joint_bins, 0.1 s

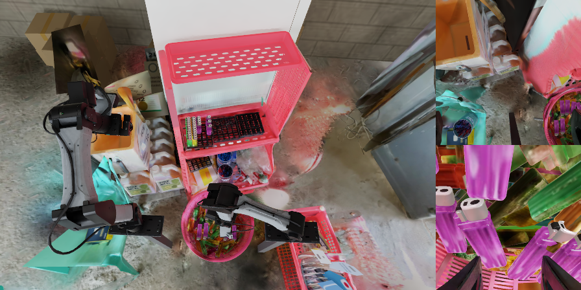R joints 75 166 57 29 14 -115, 117 -39 -306, 28 9 -96, -17 98 5, 46. L joints 12 76 98 -84 7 11, 272 347 303, 47 -2 -88, -2 -100 1, 98. Camera -161 -19 981, 48 2 -88, 4 -100 0

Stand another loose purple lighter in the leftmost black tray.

127 127 127 130 127 126 120 128 128 128 128 128 128 255
